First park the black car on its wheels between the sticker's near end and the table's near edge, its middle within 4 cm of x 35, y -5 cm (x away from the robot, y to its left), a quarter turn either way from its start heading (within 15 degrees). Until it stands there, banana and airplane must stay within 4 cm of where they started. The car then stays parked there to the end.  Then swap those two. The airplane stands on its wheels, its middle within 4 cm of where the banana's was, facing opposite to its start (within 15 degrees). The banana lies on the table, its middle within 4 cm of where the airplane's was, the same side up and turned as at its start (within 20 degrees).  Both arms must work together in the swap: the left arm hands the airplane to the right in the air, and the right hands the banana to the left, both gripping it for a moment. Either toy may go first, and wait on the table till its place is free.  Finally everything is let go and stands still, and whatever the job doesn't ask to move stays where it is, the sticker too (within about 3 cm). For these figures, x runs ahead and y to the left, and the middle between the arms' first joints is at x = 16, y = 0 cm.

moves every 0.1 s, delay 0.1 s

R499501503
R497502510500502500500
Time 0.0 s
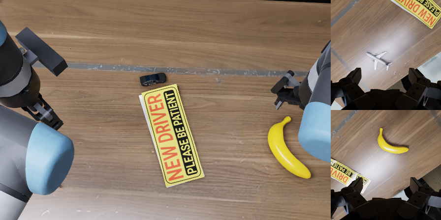C567 R565683320498600499574501433085 L441681323501600502575500433085

R494505522500505500500
R488510536500508500500
R480516551500511499500
R471523564500513499500
R459532575500515499500
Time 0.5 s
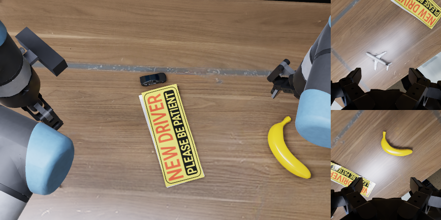C567 R563685328498600499570501429085 L441681323501600502575500433085

R446541583500517499500
R432551587500519499500
R419562586500521499500
R433551565499516499500
R424558560500517500500
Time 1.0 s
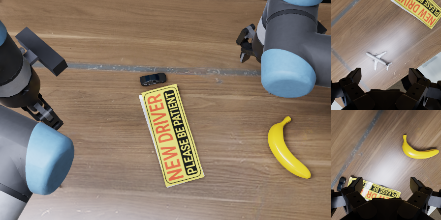C567 R548697353499600500556500417085 L441681323501600502575500433085

R415566554500517500500
R403576551500518500500
R421562538500514500500
R416567532500514499500
R415569524500514499500
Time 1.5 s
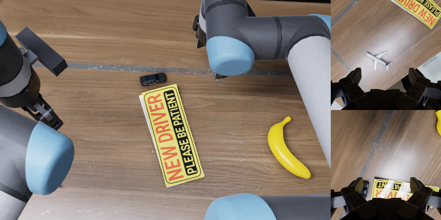C567 R524716371499600500541500409085 L441681323501600502575500433085

R413572519500514499500
R416570513500513500500
R427562507500511500500
R444548503500508500500
R463532500500505500500
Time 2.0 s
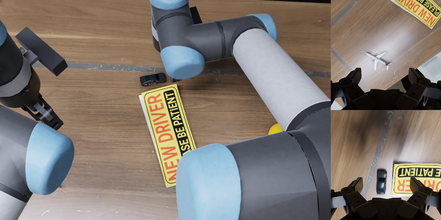C567 R500735378500600500528500404085 L441681323501600502575500433085

R478520499500503500500
R488511499
R494506499
R497504499
R498503499
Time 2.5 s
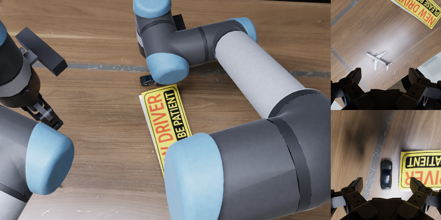C567 R493741378500600501525501403085 L441681323501600502575500433085

R499502499
hold
hold
hold
hold
R500503500499500500460
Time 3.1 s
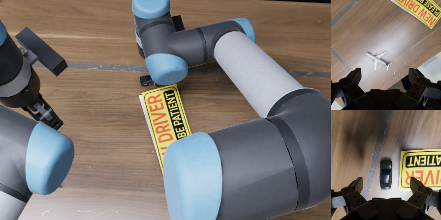C567 R493742378500600500525500403085 L441681323501600502575500433085

R500506500499501500460
R499509500499501500460
R498512499
R498513500500501500465
R498514500500501500479
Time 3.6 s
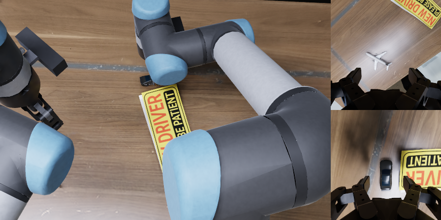C567 R493744378500600500524500403054 L441681323501600502575500433085

R498515499500501500493
R499516499500501500495
R499516498
R500516498
R500516498
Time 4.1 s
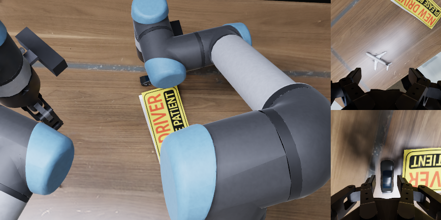C567 R492748379500600500523500403039 L441681323501600502575500433085

R500516498
R500512498
R500509498
R501505498
R501503498
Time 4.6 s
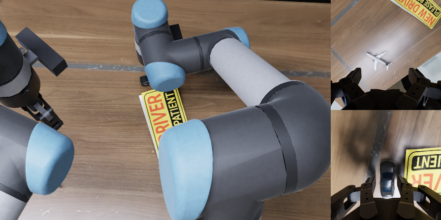C567 R492751379500600500523500403039 L441681323501600502575500433085

R501502498499500500460
R501502498499500500460
R501501499499500500460
hold
R501500499500500500470
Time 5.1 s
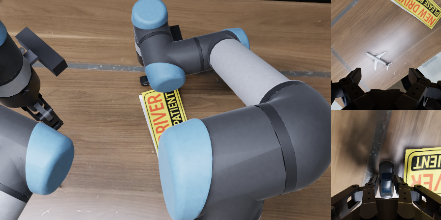C567 R492752378500600500523500403028 L441681323501600502575500433085

R501499500500500500473
R501498500500500500473
R501498500500500500473
R501486500
R501474500
R502464496
R502457493
R502464494
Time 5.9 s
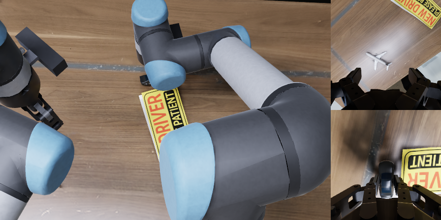C567 R492748377500600499523499403027 L441681323501600502575500433085

R502473496
R501482499
R500488500
R500493501
R500496501
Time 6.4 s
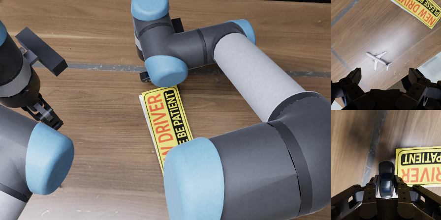C567 R493741376500600499523499403027 L441681323501600502575500433085

R500499502
R500501502
R500502502
R500502502
R500503501
R500503501
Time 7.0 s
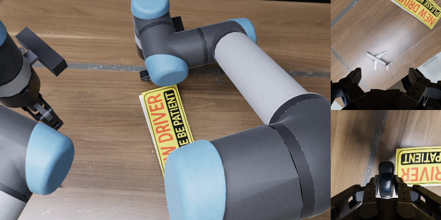C567 R493740376500600500523500403027 L441681323501600502575500433085

R500503500
R500502500
hold
hold
hold
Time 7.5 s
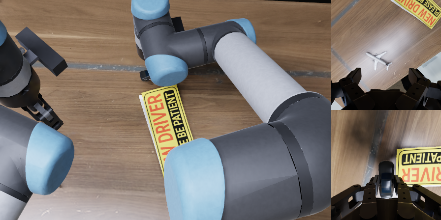C567 R493740376500600500523500403027 L441681323501600502575500433085

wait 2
R500499498
R501497493500497500490
R503495485500492500490
R506492475500487500490
R509489465500481500490
R512487454500476500490
R514486444500471500490
R516487435500466500490
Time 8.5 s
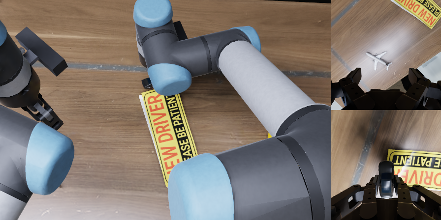C567 R494738369500600500537500407027 L441681323501600502575500433085

R518488427500462500490
R520490420500459500490
R522492415500457500490
R524496411500455500490
R526500408501454500490
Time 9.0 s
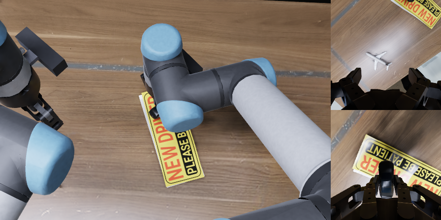C567 R499735347500600499570500428027 L441681323501600502575500433085

R527504406501453500490
R527508406501454500490
R527512408500454500490
R526516411500456500490
R525519416500458500490
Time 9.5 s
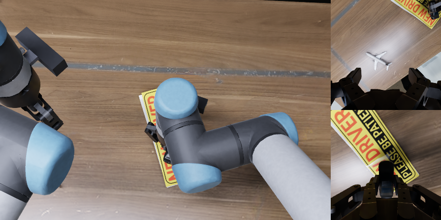C567 R506736320500600500595500468027 L441681323501600502575500433085

R524521422500460500490
R522521429500464500490
R520521437500468500490
R517519446500473500490
R513517457500478500490
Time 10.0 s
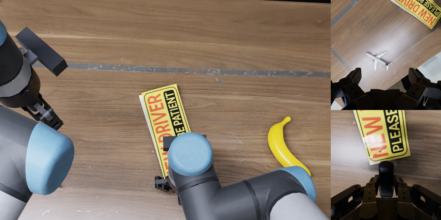C567 R512741297500600500600500508027 L441681323501600502575500433085

R510513468500484500490
R506509479500489500490
R504505487500494500490
R502503493500497500490
R501502496
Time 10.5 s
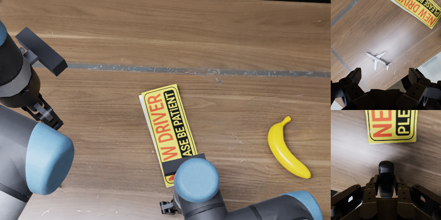C567 R515745288500600500597500524027 L441681323501600502575500433085

R500501497
R500501497
R500501498
hold
hold
hold
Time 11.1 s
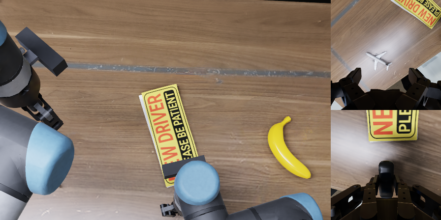C567 R515745287500600500597500524027 L441681323501600502575500433085

hold
R500506500
R500512500
R500517500501499500490
R500521500
R500518500
R500513500
R501508500
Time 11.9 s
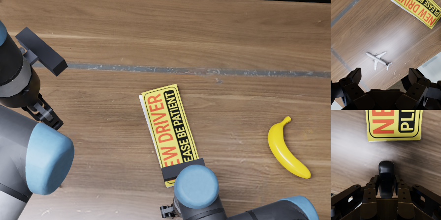C567 R515750287500600501597500525027 L441681323501600502575500433085

R501505500
R501503500
R501501500500500500522
R500500500500500500522
R500499500500501500522
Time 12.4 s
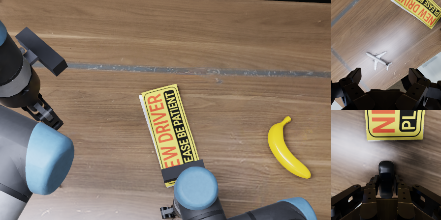C567 R515752287500600501597500525027 L441681323501600502575500433085

R500499500500501500522
R500487500500501500520
R500475500500500500505
R504465503500500500513
R508459505500500500513
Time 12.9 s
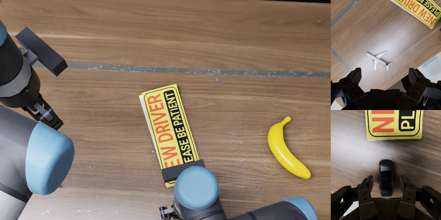C567 R515749287500600500597500525049 L441681323501600502575500433085

R507467505500500500513
R506476504500500500513
R503485503500500500505
R502492502
R501495502
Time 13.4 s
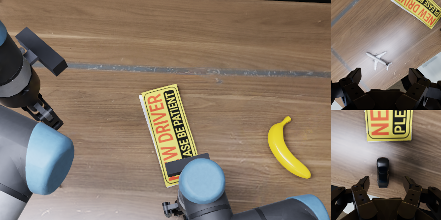C567 R517741288500600500597500525062 L441681323501600502575500433085

R500497501
R500498501
hold
hold
hold
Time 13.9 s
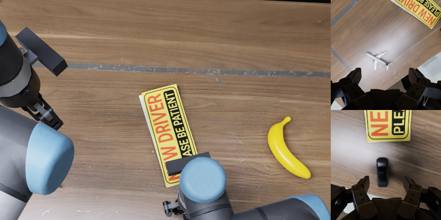C567 R517740288500600500597500525062 L441681323501600502575500433085

R501500501500502501500
R504501505499508501500
R509502511499517503500
R515503517497528504500
R522504524496540506500
R530505530495551508500
R538506534494561509500
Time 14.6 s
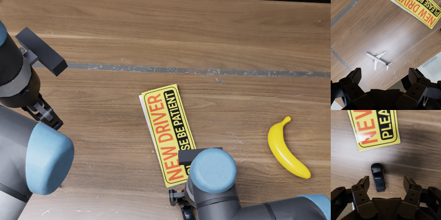C567 R520740292497600499600503504062 L441681323501600502575500433085

R545506538493569511500
R552505540492576512500
R559505540492582514500
R565504539491586515500
R571503537491588517500
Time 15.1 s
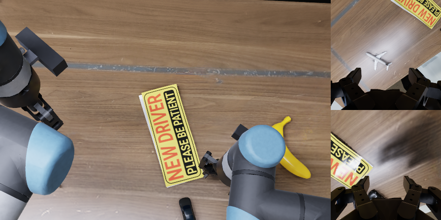C567 R535741304485599500576512437062 L441681323501600502575500433085

R575502534492588518500
R577501530492587518500
R578500524493584519500
R577499519494579519500
R573498514495573518500
